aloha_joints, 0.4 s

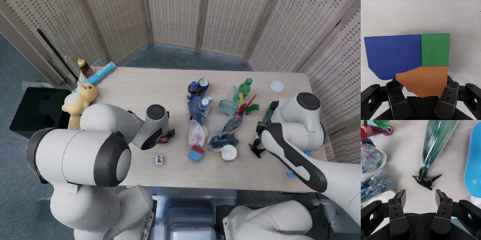R joints 28 -30 -39 -157 -25 130 -25, 364 -311 196, 0 0 -100, -19 -98 0, 50. L joints 35 10 -43 -159 26 165 -85, 363 161 29, 0 0 -100, 14 -99 0, 58. Camera 39 54 1104, 37 2 -93, 8 -100 1
[0.619, 0.172, -0.755, -2.778, 0.453, 2.878, -1.487, 0.68, 0.495, -0.525, -0.689, -2.737, -0.431, 2.268, -0.429, 0.58]

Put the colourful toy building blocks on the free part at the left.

[0.616, 0.171, -0.755, -2.779, 0.453, 2.877, -1.487, 0.94, 0.495, -0.525, -0.689, -2.737, -0.431, 2.268, -0.429, 0.59]
